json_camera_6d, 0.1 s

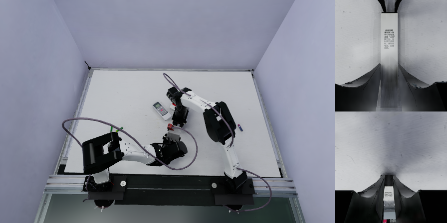R 57 93 1040, -2 58 81, 95 26 -16, 13. L 24 175 978, 23 -34 91, 96 25 -15, 27. Camera 962, 0 -51 -86
{"right": {"position": [0.057, 0.093, 1.040], "rotation": [0.305, -0.772, 0.558, 0.952, 0.261, -0.159], "gripper": 0.013}, "left": {"position": [0.024, 0.175, 0.978], "rotation": [0.175, -0.909, -0.379, 0.956, 0.248, -0.155], "gripper": 0.027}}

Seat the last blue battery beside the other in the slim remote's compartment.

{"right": {"position": [0.061, 0.088, 1.044], "rotation": [0.306, -0.778, 0.548, 0.952, 0.257, -0.167], "gripper": 0.040}, "left": {"position": [0.024, 0.175, 0.978], "rotation": [0.175, -0.909, -0.379, 0.956, 0.248, -0.155], "gripper": 0.065}}
